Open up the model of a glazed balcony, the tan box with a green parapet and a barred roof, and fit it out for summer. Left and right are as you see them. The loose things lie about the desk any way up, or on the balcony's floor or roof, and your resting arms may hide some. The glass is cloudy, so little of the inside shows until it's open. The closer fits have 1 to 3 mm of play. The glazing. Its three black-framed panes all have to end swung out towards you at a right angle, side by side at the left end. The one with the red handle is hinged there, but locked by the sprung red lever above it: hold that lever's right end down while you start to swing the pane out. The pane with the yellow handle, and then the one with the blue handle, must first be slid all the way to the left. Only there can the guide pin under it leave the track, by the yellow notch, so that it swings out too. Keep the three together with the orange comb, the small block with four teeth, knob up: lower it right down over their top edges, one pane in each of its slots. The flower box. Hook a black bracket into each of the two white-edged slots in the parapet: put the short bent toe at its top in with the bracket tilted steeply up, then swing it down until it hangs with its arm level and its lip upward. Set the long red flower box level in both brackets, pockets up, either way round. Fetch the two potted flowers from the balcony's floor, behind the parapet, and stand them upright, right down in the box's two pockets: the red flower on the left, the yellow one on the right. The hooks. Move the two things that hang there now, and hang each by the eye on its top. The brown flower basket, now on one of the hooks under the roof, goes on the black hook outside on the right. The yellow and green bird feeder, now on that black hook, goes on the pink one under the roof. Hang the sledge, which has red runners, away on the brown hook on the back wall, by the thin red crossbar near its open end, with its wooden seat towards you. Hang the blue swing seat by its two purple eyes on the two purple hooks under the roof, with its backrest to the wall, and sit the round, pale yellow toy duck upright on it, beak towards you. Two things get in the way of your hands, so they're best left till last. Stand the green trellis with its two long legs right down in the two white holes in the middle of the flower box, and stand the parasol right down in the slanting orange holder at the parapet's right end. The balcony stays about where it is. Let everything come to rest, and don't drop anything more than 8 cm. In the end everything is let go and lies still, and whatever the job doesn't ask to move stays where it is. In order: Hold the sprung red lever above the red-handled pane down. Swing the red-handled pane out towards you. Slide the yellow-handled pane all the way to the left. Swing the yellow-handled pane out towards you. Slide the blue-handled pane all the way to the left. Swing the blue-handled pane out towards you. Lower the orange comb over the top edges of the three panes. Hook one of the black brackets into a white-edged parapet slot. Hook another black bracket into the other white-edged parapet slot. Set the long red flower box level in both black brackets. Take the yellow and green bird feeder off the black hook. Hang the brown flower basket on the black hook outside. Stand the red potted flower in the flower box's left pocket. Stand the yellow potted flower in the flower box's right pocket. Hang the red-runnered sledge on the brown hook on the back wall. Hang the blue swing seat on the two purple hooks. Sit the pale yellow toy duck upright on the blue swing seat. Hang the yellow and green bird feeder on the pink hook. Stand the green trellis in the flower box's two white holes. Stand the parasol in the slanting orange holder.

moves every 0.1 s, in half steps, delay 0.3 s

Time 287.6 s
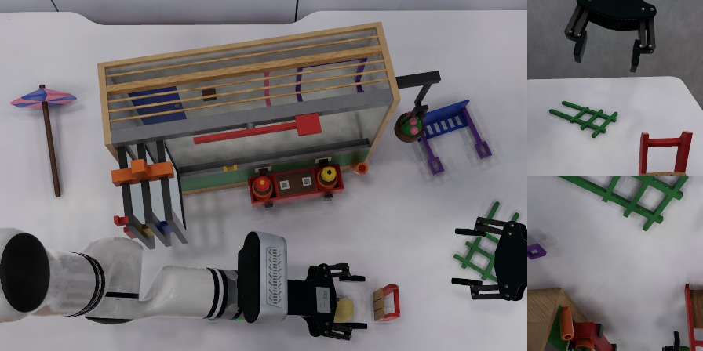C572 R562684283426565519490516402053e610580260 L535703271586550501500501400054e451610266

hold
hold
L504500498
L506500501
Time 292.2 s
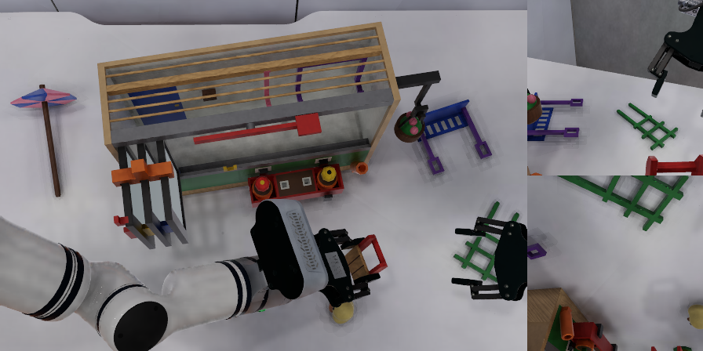C572 R562684283426565519490516402053e610580260 L534686284573563527536498407040e444591273

L463480546501464506490e518480502
L465480544502464504490e514492500
L461484542500462504490
L461484542502462502490
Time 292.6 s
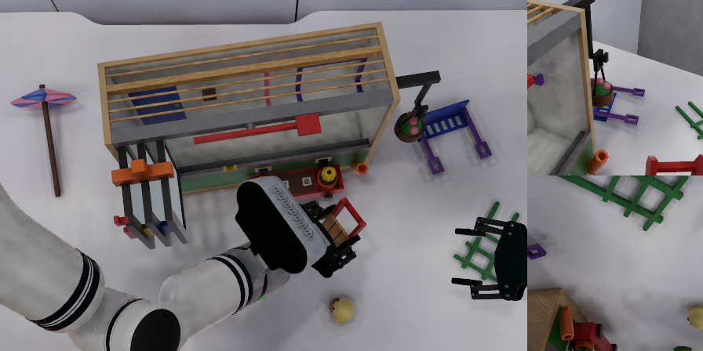C572 R562684283426565519490516402053e610580260 L526682294559567544560500420040e451583275

L461484540504462502490
L460488538504462500490
L460488538504462498490
L454492537506462499490
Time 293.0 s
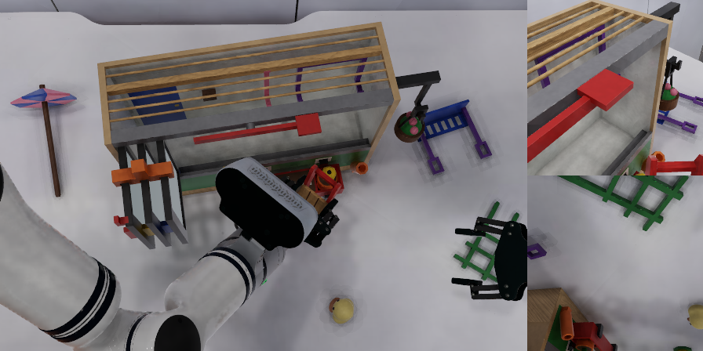C572 R562684283426565519490516402053e610580260 L518679303543568559579502439040e454582275

L452494537508462499490
L450502535508462499490
L448504532508462497490e501540492
L446508530508464497490e497546490
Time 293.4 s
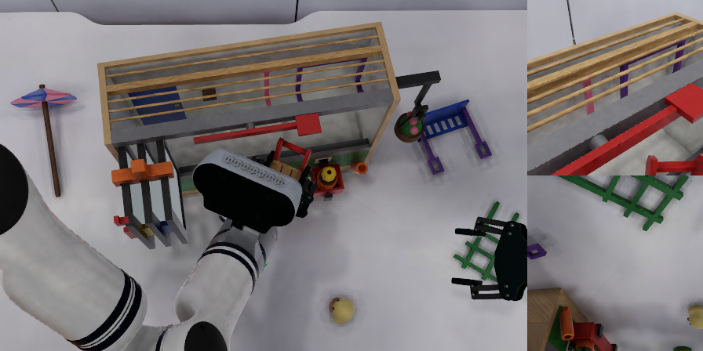C572 R562684283426565519490516402053e610580260 L509676311526565571593503463040e457585274

L442514532508462497490
L444522530510464497490
L453524525512470497490
L468522513508480499490
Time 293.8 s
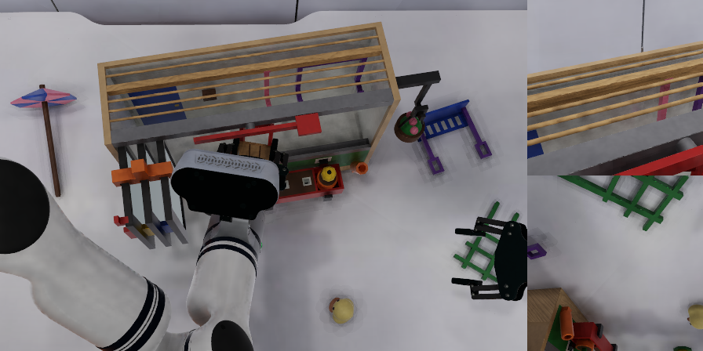C572 R562684283426565519490516402053e610580260 L498676318507560580599503489039e458592272

L479520512506486499490
L480518514504488498490
L483518512504490500490
L487514509504492500490
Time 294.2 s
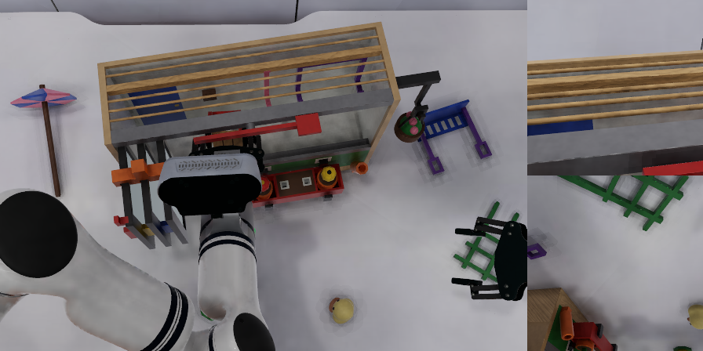C572 R562684283426565519490516402053e610580260 L489680323493554584600501508039e460600269

L491510507
L495506511502496500490
L494504515
L495506511
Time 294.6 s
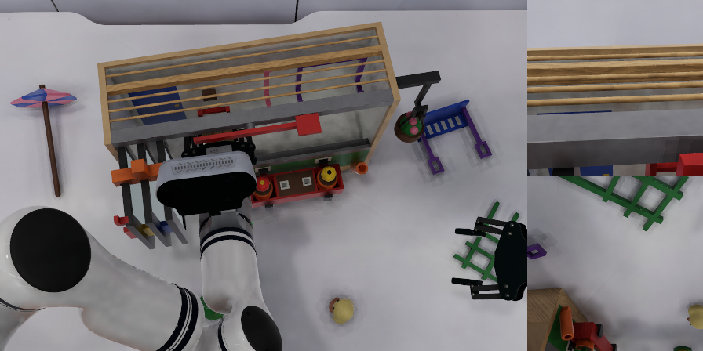C572 R562684283426565519490516402053e610580260 L486683326487551585599501515039e461604267

L493506511500496498490
L493502509
L498502504
hold
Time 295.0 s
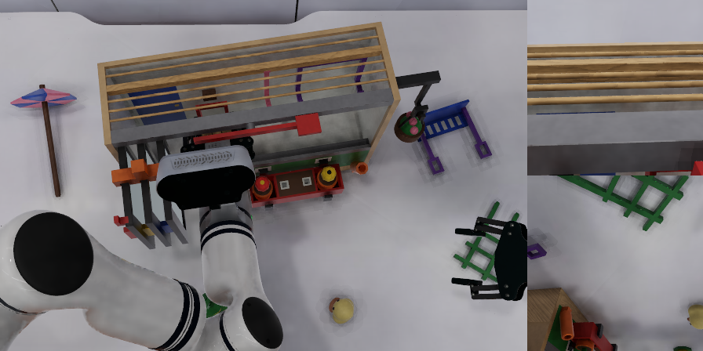C572 R562684283426565519490516402053e610580260 L485684328486551585599500516039e461604267

hold
hold
hold
L499500506
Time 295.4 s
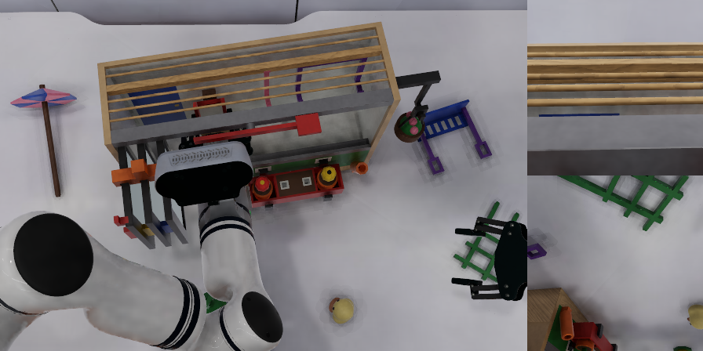C572 R562684283426565519490516402053e610580260 L484684329485551585598500517039e461605267

L499500512
L496500514
L494498515
L496498516
L496498514
L497498512
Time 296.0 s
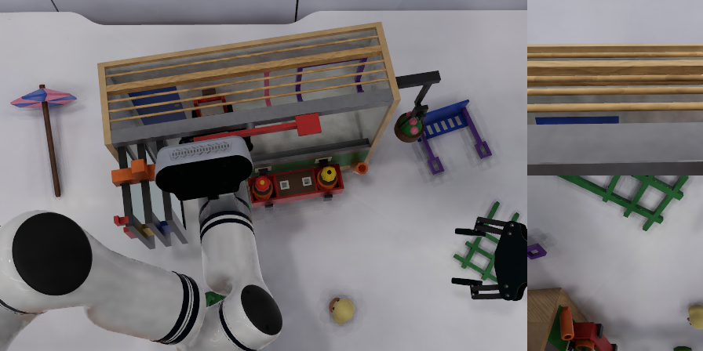C572 R562684283426565519490516402053e610580260 L484685331485551585598500517039e461605267

L496500514
L497506512
L499510506
L500512498
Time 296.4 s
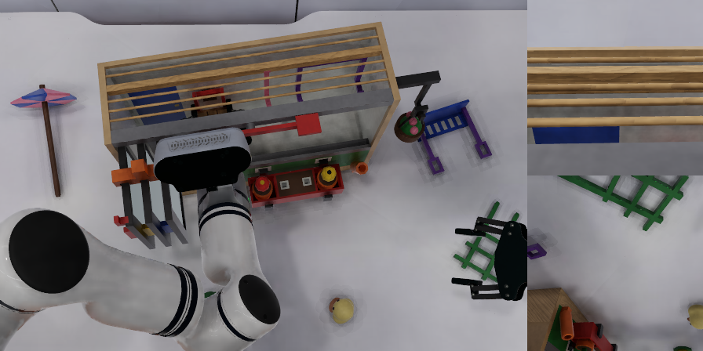C572 R562684283426565519490516402053e610580260 L484685333485551585598500518039e461604267

L502510498
L500508500
L500508500
L500504500
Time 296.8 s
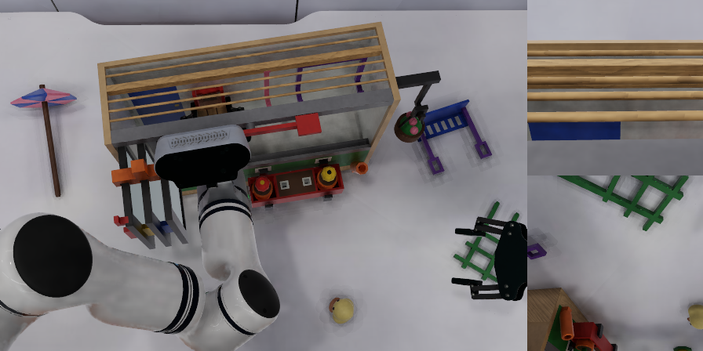C572 R562684283426565519490516402053e610580260 L484686334485551585598500518039e461605267

L500504498
L500504498
L500504498
L500504498
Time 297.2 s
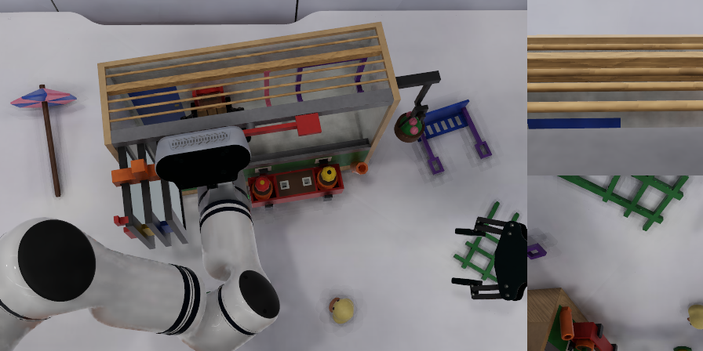C572 R562684283426565519490516402053e610580260 L484687335485550585598500518039e461606266

L500500500
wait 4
R503502506506496497500 L500500500500500500515
R505506513513494493500 L500500500500500500515
R507510523519488488500 L500500500502500500512
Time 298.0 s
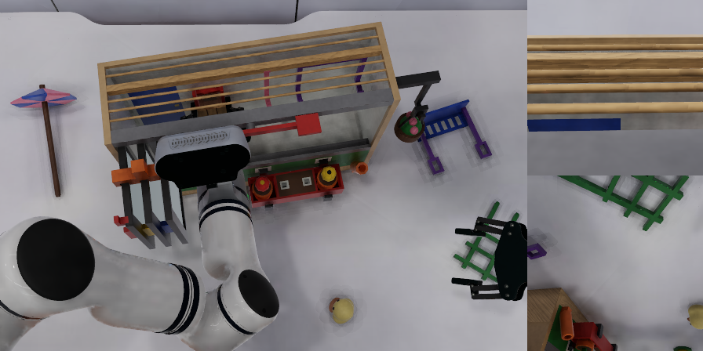C572 R562684283426565519490516402053e610580260 L484687335485550585598500518039e461606266

R511512527524484485500
R513512532526482483500 L500494496
R513514532526482483500 L501490492
R511514531526480481500 L504486482
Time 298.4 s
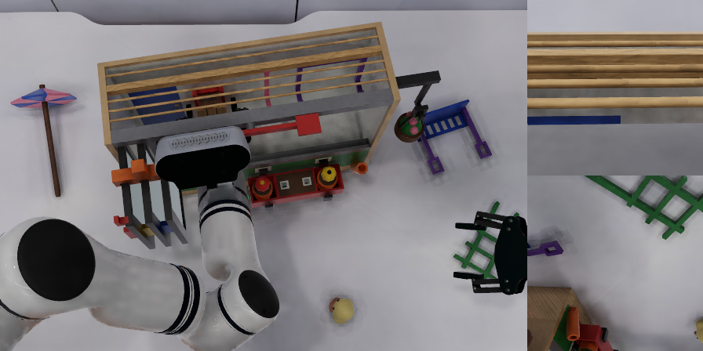C572 R563685286429567521498527404053e610580260 L484688334485551585598500518053e461606266

R513516532526480481500 L505484476
R513514532526480481495 L509484473496502496500
R513516532527480479495 L516484470493504493500
R511514531524480481494 L517482470489504489500
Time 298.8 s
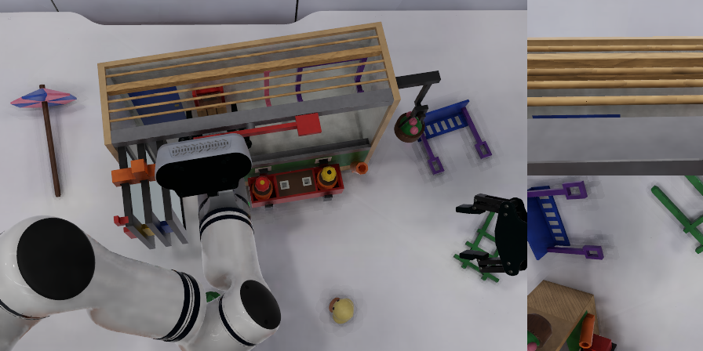C572 R566688293435572525516545412053e609579261 L484686331485550585598500518053e461605267

R513512532522480480500 L522484466487506487500
R513514532523478478495 L522484464485508486500
R509514529523476478500 L527486461484508484500
R509516527521476478495 L531486455482508482500e460482512
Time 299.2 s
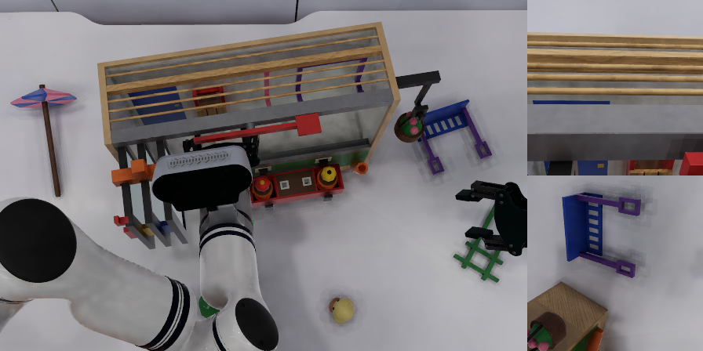C572 R569691300441575530536557426048e608578261 L488684324491557582599495515053e458602269

R509516527521478478500 L534488449480510480500e457486509
R509514529521478478495 L527494443478510477500
R509514525519478478500 L523496438479512475500
R504508515512486487500 L510498463487506487500
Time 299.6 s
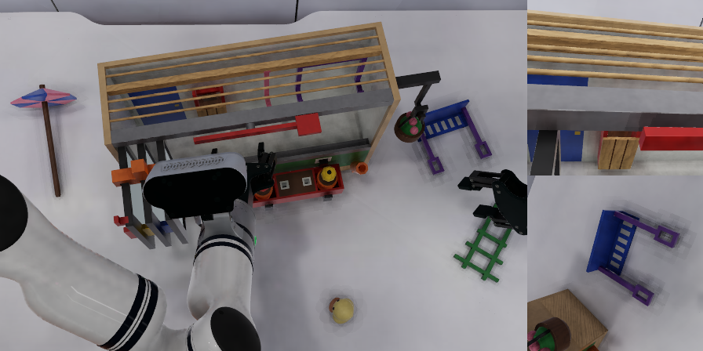C572 R572694306449579533556560444043e608578262 L495681314504567574598484509053e452597272

R503508512509486489500 L500502462487506487500
R508512517512480483500 L499504441484510478500
R506510517512486485500 L493506451488508483500
R502506516510488487495 L479506455495506489500
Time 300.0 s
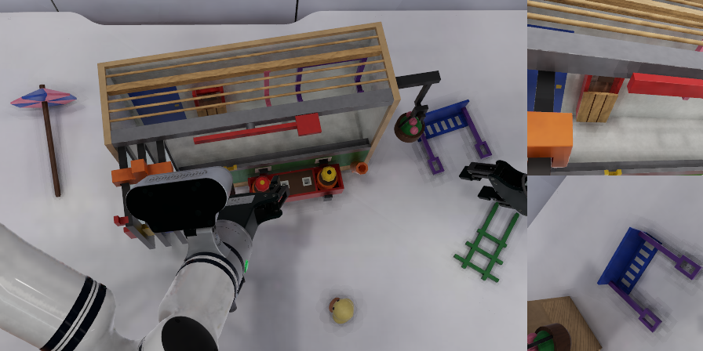C572 R574695311454581537570558459039e607578262 L499681304519575564596472505053e443594273

R507510513510486485495 L472508447497506488500
R508510519512482483500 L463514435495506487500e426536463
R506510517510484485500 L451510450503504490500e421536455
R508510515510484485500 L436510459507502495500
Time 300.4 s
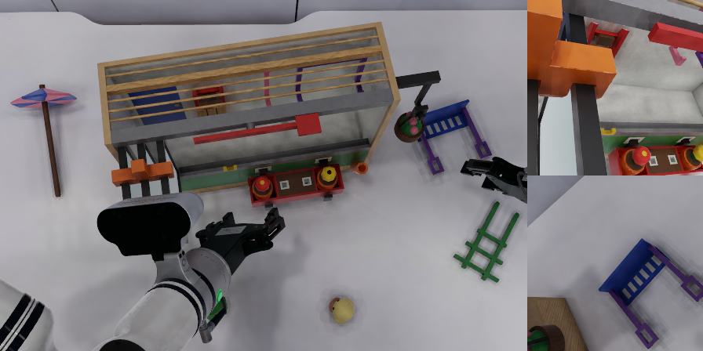C572 R575697315459583539580553472036e607579263 L498682293531576557592461501053e432596270

R504508519510482485500 L429508466508500497500
R503508510505490491500 L458504483506498497500
R501508510505490489500 L453500491506498499500
R502508514508486485500 L441494491512500499500
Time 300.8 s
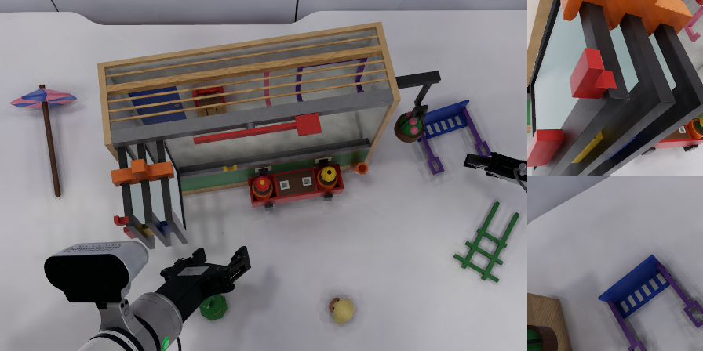C572 R577698319464584541589544487035e606580264 L488684282538573557590456496053e418601262

R502510516510482485500 L421496487512500503500
R501506510505488491500 L448498494508498503500
R505508509503490490500 L447494502510498503500e456488461
R504508515508486485500 L439486503514498502500e449480452
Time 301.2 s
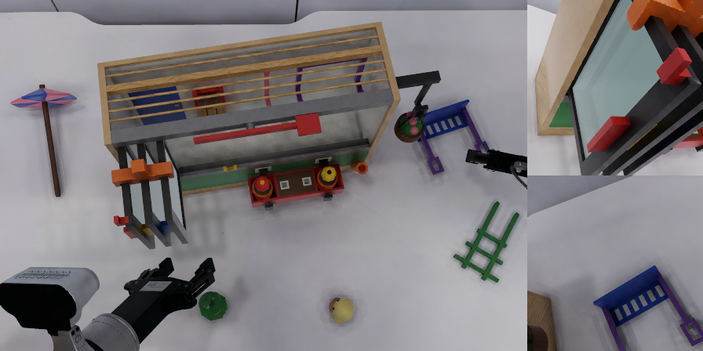C572 R578700322468585542593536497035e605580264 L478683279539569561589456493053e408601255

R504510519510482483500 L417488501513496506500
R503510506503490490500 L448492500508498505500
R505510511503490490500 L450488513509498505500
R502510518508484485500 L445480522516498504500
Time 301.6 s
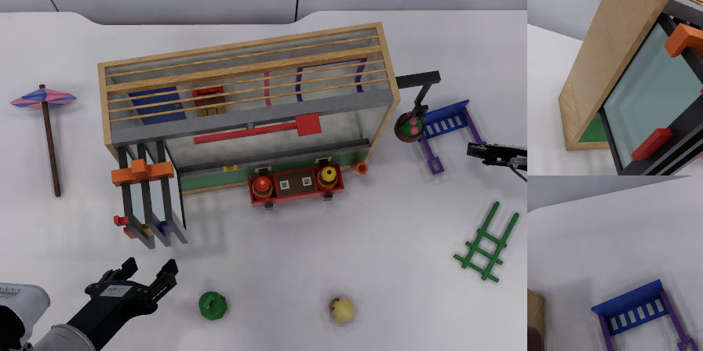C572 R580701325472585544596527508035e604582265 L467681279538564567590457490053e399598247

R502512520508482483500 L429478526517498508500
R501510508503490490500 L456486515509498505500
R501510512503490490500 L467486526509498505500
R500510516503488488500 L474484535510498503500
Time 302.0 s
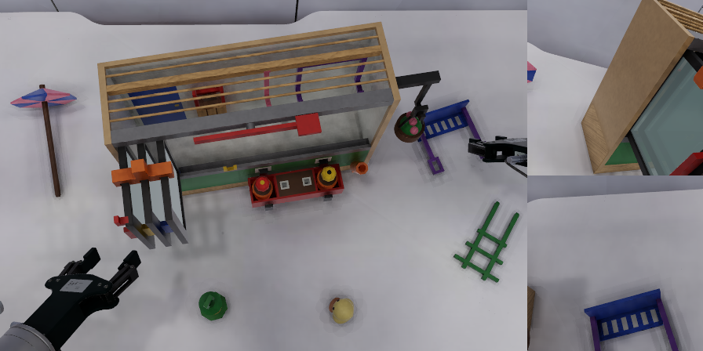C572 R581702328476586545597517518035e602583266 L456678282535559573591461488053e394594243

R498510516503488488500 L473482541512498503500
R494508513505490491500 L480484534510498503500e495488493
R497508508503492492500 L485488524506498503500e495492493
R501512506500494496500 L488494517504498502500
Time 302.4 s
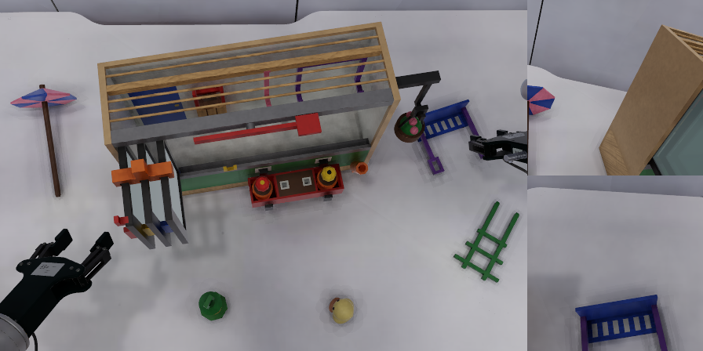C572 R582704331480587546596509526035e600585268 L449675287532555577592464487053e393590242

R497510510500494496500 L490494517
R491510509 L494494517504500500500
R491510507500496498500 L494494517506500503500
R493508507502496496500 L494494515
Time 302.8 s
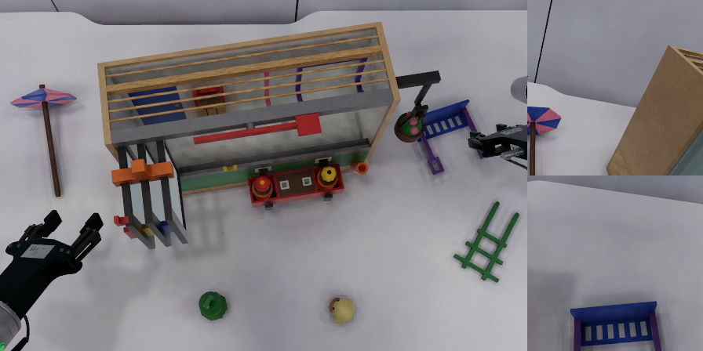C572 R583705333482587547595503530035e598587269 L446673292530553579593466487053e392588241

R493508507 L496494516504498500500
R496510504500496498500 L494494513
R496506502 L497498508
R494504499
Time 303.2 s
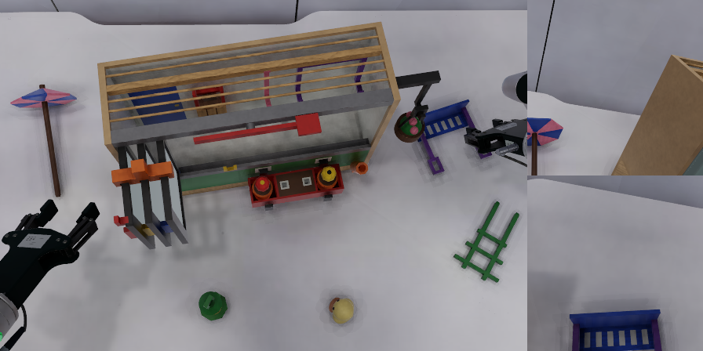C572 R582707335483586547595501533035e596588269 L445672295529551581594467487053e392587242

R496502500
R496502500
R496502498
R496500498
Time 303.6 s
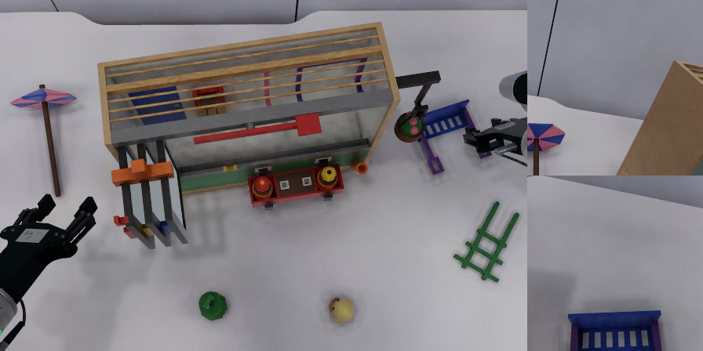C572 R583708336483587547594500534035e595590270 L445671296529550581594467487053e392587242

hold
hold
hold
hold
R500500504
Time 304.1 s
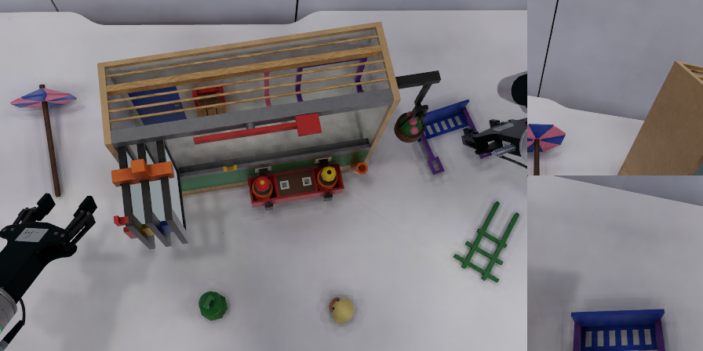C572 R582708335483587547594500534035e595590270 L445671296529550582594468487053e392587242

R499502506
R495504508500500500494
R491506505500500500494
R491508509500500500494
R492510513
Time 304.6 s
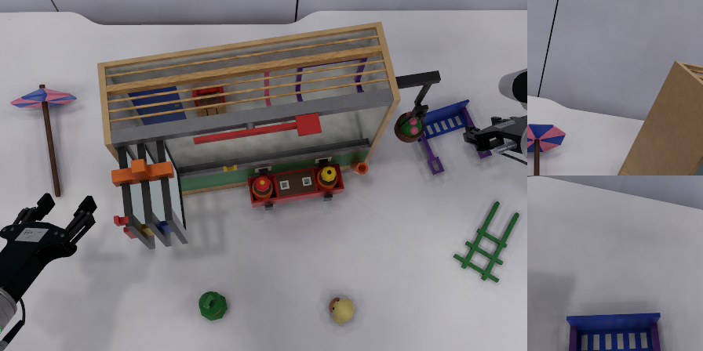C572 R582708336483587547594500534034e594590270 L445671296529550582594468487053e392587242

R488510513
R485510508
R489512505
R491512505
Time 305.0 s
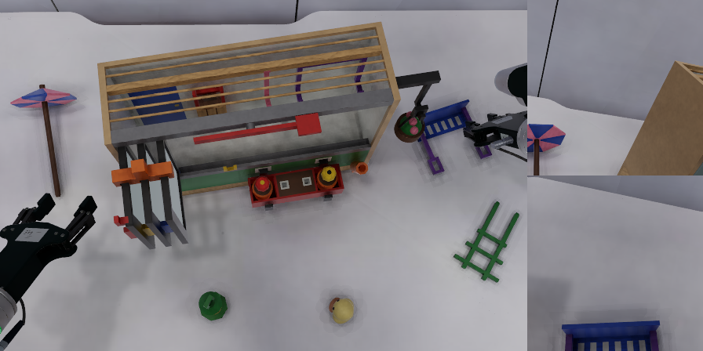C572 R582709339484587547594499534028e591592271 L445671296529550582594468487053e392587242

R492512503
R494514501
R496516502
R494516501
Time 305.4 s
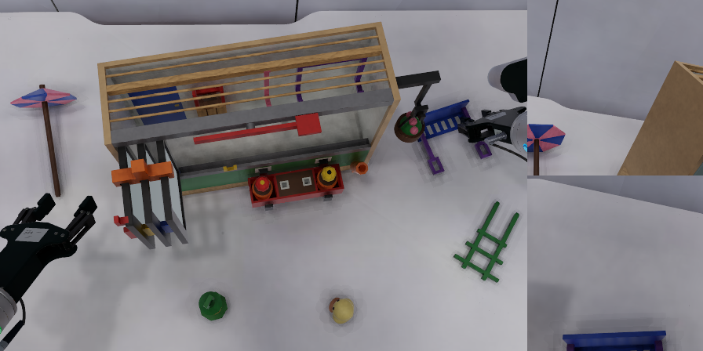C572 R581710341484586548594499534028e589595272 L445671296529550582594468487053e392587242

R492516499
R494516499
R496510498
R494506495
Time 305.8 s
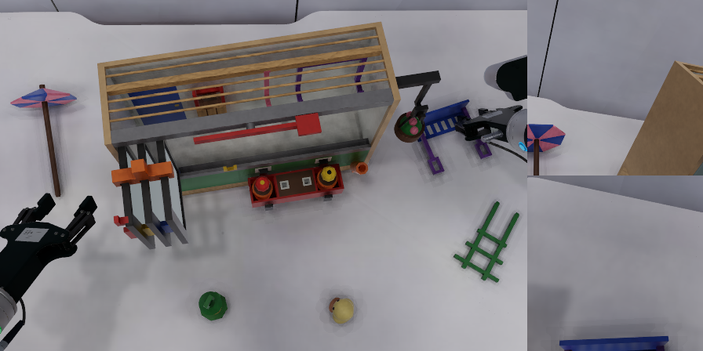C572 R580712342484586548594499534028e586598271 L445671296529550582594468487053e392587242

R496504496498500502472
R498504498498500500472
R498502498500500500484
R496504498500500500495
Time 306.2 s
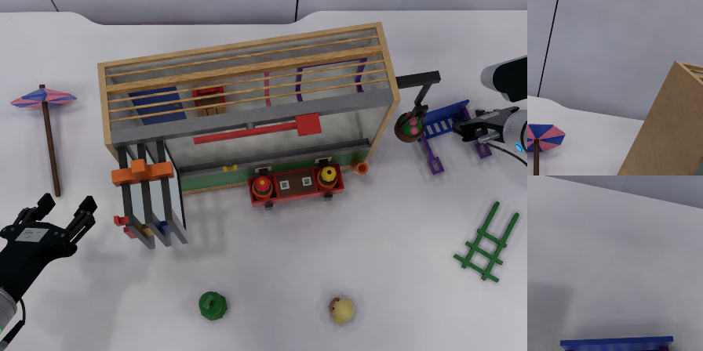C572 R580714342483587547594500534022e585600271 L445671296529550582594468487053e392587242

R500504496498500502495
R500502496498500500495
R500502496
R500502496
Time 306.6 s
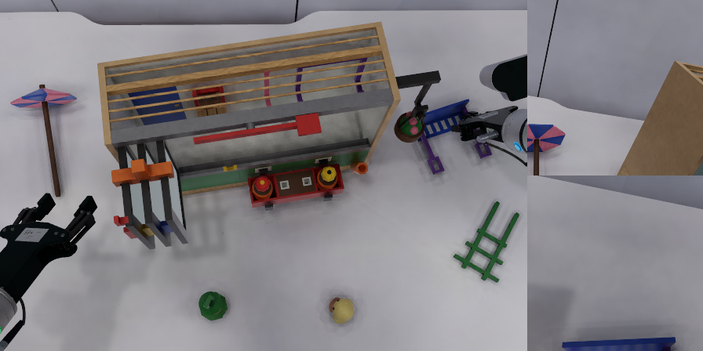C572 R580714342483586547594500534005e585600271 L445671296529550582594468487053e392587242

R500490496
R500476496
R502460504
R507450513
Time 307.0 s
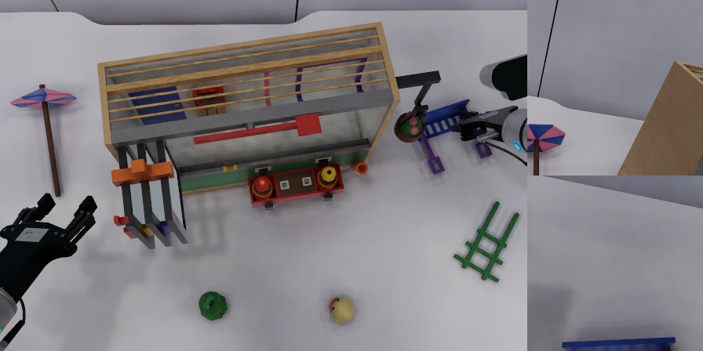C572 R580714342483587547594500534005e585599271 L445671296529550582594468487053e392587242

R507464513
R507482511
R503494506
R502496504
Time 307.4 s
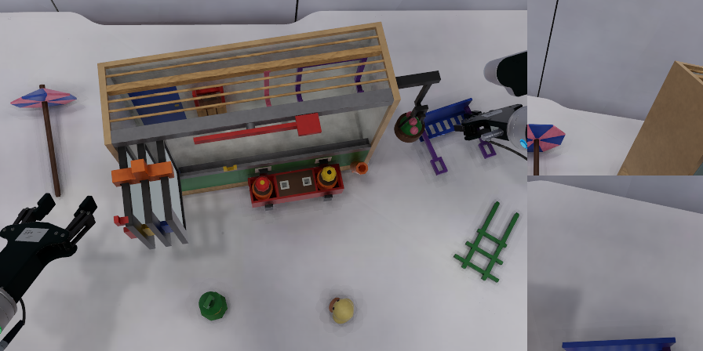C572 R579708341483587546594500534005e587592273 L445671296529550582594468487053e392587242

R502496504
R501496506
R501496506
hold
hold
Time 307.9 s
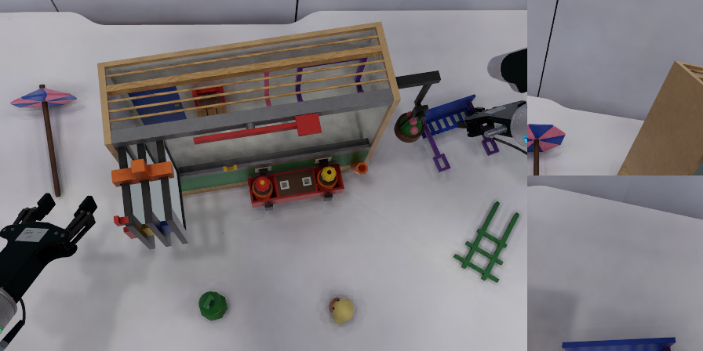C572 R580707341483587546594500534005e588591273 L445671296529550582594468487053e392587242

hold
R501482494500506502495
R503464488499512506495
R512448483497524508495
R519444478497532510495
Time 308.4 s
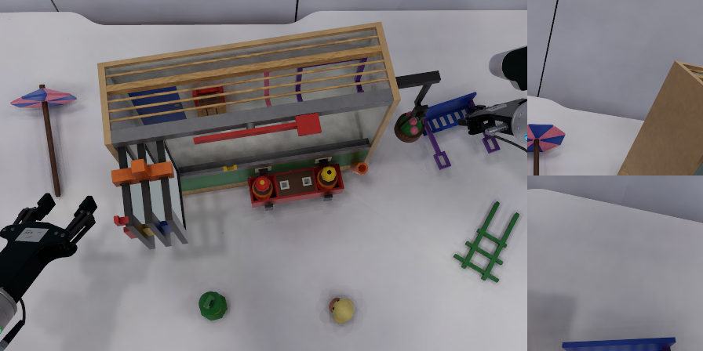C572 R579706341483587546594501533005e588589273 L445671296529550582594468487053e392587242

R513446475498534514495
R517450472496536514495
R524458468496538514495
R513456471498536514495
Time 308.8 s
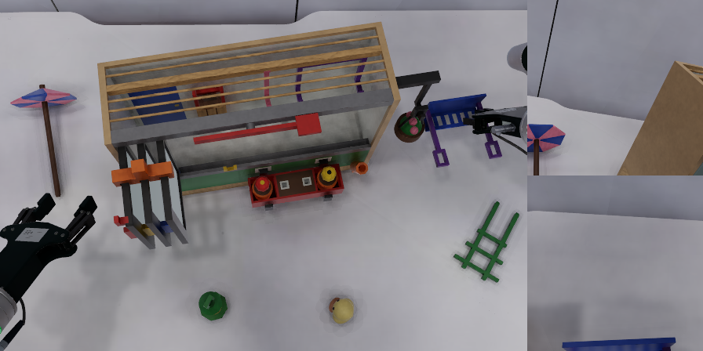C572 R579697337484587547598509517005e593579272 L445671296529550582594468487053e392587242

R518464466496538514495
R518466466496538514495
R512468467498536516495
R514472465498536516495
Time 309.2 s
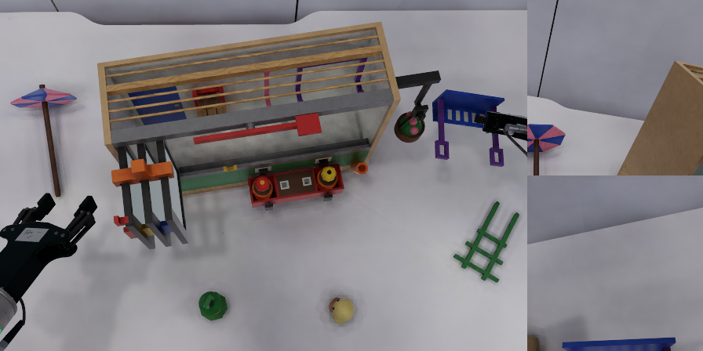C572 R580689331487586549598520491005e601571267 L445671296529550582594468487053e392587242

R514476463498536516495
R510476465498534516495
R504480464498534518495
R500480466498534518495
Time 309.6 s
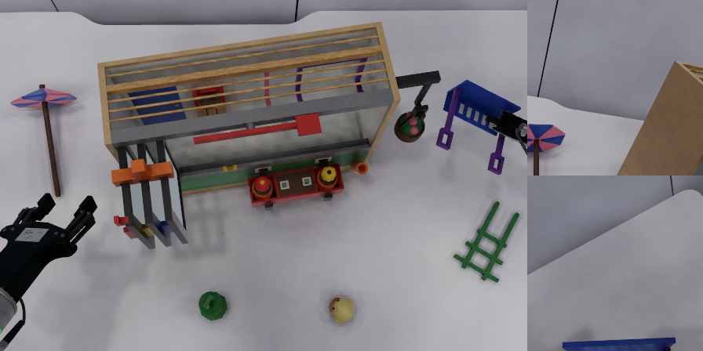C572 R580681326488585551589532467005e610568259 L445671296529550582594468487053e392587242

R494484465498532518495
R488484466498532520495
R480488466498530520495
R476490467500530520495
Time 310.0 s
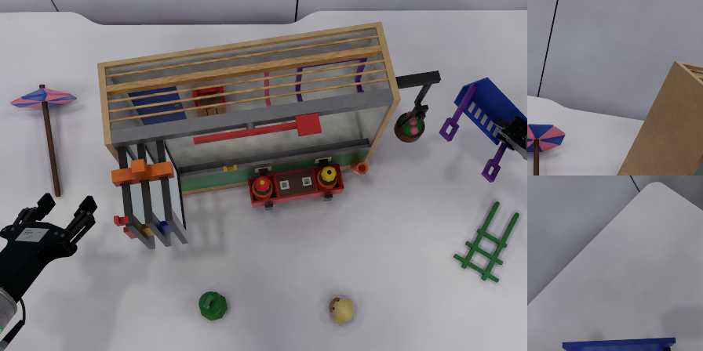C572 R578676320489584554572544446005e616569252 L445671296529550582594468487053e392587242

R466494466500528522495
R458498463499528524495
R453500467499528526495
R449504466499526526495
